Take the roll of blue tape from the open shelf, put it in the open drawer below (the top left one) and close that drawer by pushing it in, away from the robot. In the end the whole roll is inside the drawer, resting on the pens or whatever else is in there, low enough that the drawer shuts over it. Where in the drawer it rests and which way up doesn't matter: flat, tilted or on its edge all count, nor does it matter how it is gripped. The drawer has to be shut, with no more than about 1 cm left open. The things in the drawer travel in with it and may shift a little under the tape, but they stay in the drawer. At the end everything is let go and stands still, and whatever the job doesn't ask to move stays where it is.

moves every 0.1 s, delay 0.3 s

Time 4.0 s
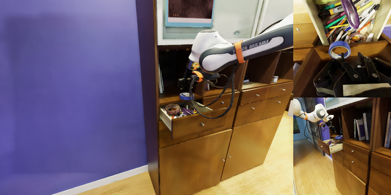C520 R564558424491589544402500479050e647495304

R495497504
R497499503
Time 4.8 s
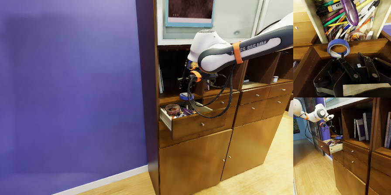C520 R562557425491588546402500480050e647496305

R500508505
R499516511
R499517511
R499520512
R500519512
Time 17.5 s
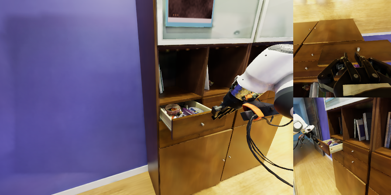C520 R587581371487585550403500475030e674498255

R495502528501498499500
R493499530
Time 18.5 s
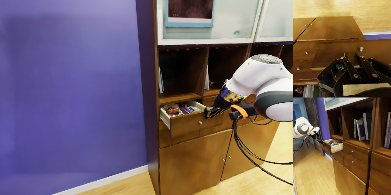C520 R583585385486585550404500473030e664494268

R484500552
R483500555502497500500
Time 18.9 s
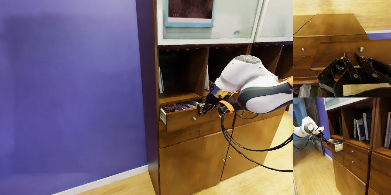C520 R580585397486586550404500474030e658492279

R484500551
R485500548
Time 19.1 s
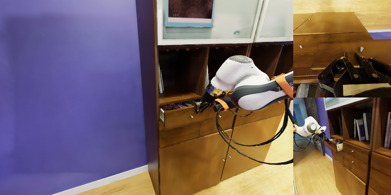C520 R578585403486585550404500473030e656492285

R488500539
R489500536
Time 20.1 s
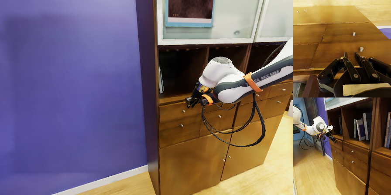C520 R573585420485585551404499473030e650494300

R496499520
R497499517
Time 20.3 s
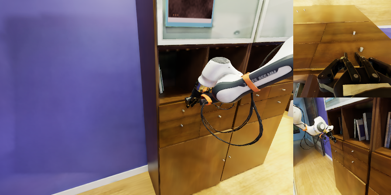C520 R572585421485585551404499473030e650494301

R498499514
R498499513
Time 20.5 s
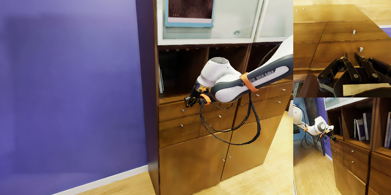C520 R571585423485585551404499473030e650495302

R498499513
R498499513
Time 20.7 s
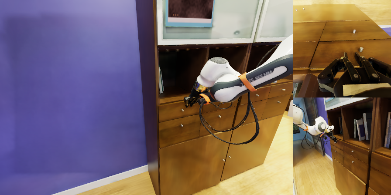C520 R571585423485585551404499473030e649495303

R498499513
R498499513
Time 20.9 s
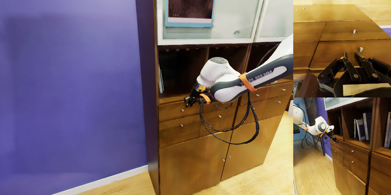C520 R571585423485585551404500472030e649495303

R498499513
R501498502
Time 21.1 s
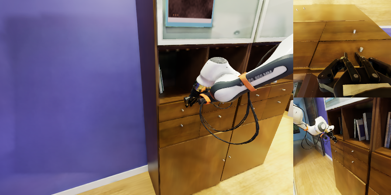C520 R571585423485585551404500472030e650495303

R504497490
R507486478
R511475465
R512470462
R513469463
R511479470
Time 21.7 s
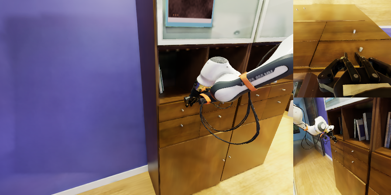C520 R571583421485584552404500472030e650494300

R509491478
R506500484
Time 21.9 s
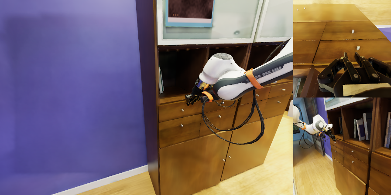C520 R572577417484584552404500472030e652493295

R504505488497499499500
R503505490497499499500
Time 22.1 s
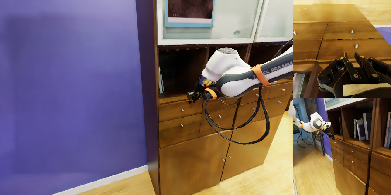C520 R574574415485583553404500472030e653493292

R503504490
R502502492
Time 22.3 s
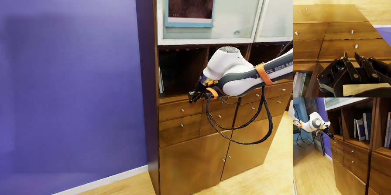C520 R574574414485584553404500472030e654492291

R502500493
R502499496
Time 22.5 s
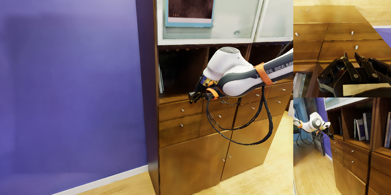C520 R574575414485584551404500472030e654492290

R501498498
hold
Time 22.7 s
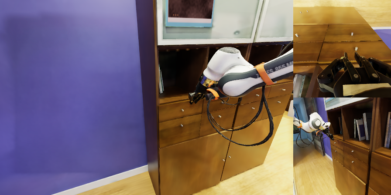C520 R574575412485585551404500471030e654492290

hold
hold
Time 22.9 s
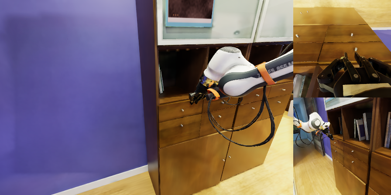C520 R575575412485585551404500471030e654492289

hold
hold
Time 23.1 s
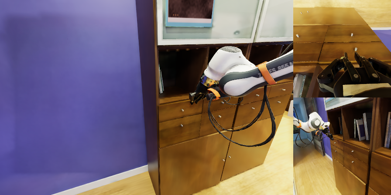C520 R575575411485585551404500471030e654492289

hold
hold
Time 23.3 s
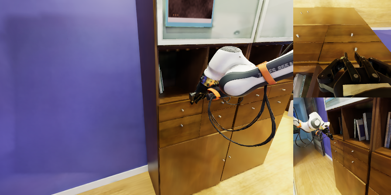C520 R575575411485585551404500471030e654492289

hold
hold
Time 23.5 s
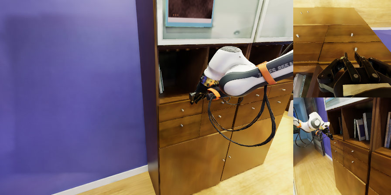C520 R575575411485585551404500471030e654492289

hold
hold
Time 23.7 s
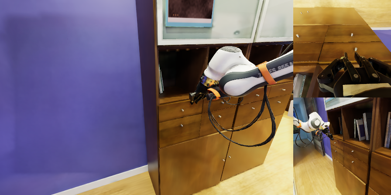C520 R575575411485585551404500471030e654492289

hold
hold
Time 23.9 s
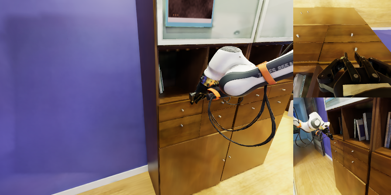C520 R575575412485585551404500471030e654492289

hold
hold
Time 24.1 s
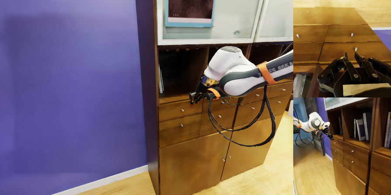C520 R575575412485585551404500471030e654492289

hold
hold
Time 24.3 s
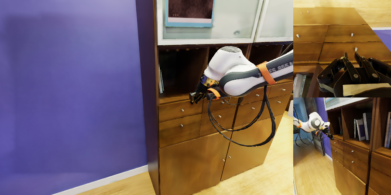C520 R575575412485585551404500471030e654492289

done
